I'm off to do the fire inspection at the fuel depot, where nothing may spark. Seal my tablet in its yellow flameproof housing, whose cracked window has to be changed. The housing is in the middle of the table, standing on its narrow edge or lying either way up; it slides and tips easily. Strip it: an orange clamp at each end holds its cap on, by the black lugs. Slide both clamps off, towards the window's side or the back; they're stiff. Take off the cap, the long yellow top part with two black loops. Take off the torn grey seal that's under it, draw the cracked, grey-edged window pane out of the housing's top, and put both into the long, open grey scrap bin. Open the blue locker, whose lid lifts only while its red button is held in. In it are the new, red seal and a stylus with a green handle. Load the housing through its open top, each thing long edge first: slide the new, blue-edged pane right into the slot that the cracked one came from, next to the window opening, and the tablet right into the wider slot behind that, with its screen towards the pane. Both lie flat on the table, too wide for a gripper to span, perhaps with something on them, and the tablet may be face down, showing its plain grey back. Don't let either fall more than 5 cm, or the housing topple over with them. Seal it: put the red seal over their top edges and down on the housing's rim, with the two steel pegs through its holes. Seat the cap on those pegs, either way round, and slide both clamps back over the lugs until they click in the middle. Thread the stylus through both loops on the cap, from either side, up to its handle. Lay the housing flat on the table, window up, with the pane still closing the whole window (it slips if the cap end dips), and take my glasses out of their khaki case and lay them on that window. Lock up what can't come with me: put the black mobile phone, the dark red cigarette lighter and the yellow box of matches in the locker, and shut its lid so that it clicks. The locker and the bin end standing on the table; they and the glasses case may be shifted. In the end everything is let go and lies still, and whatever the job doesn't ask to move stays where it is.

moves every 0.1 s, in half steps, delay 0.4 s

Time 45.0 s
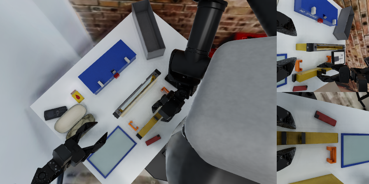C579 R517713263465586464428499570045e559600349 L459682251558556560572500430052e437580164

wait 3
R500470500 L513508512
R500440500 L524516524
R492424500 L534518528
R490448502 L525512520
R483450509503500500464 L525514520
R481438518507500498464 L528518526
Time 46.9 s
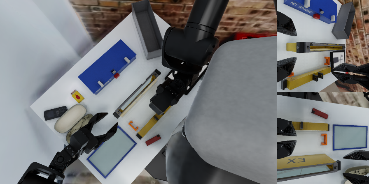C579 R510684272469592474429495570009e557573349 L468689261558556559572500430052e433584174

R475478518507500501500
R478490515506500500500
R480496517506500500500
R481496515506500500500
R485496511
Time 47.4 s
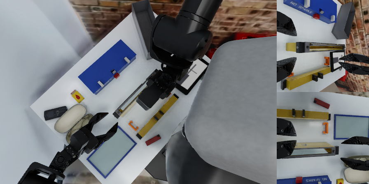C579 R502677280472594483429491570009e554563345 L468689261558556560572500430052e433584174

R485496508503500500500
R486498509
R488498508503500500500
R486498509504500498500
R489496506
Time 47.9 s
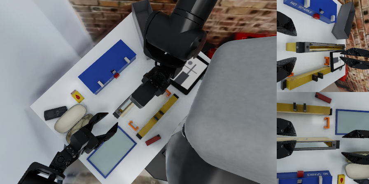C579 R499676283473595487429489570009e552561344 L468689261558556560572500430052e433584174

R492496503
R496498502
R496498502
R497498500
R497498500
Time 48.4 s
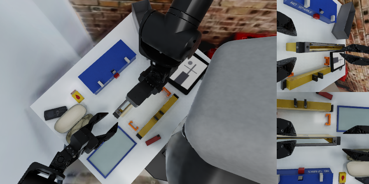C579 R497676285474596489429488569009e550560342 L468689261558556560572500430052e433584174

R497498500
R497498500
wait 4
R500516497
R501528496
R504532496
R504528496
R503518497
R503514500
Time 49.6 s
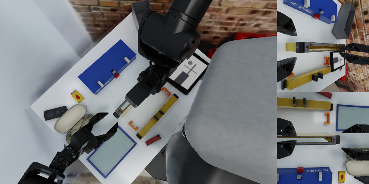C579 R496678285473596489429488569009e550561342 L468689261558556560572500430052e433584174

R499514501
R500516500
R500514500
R501514501
R503516500e500522506
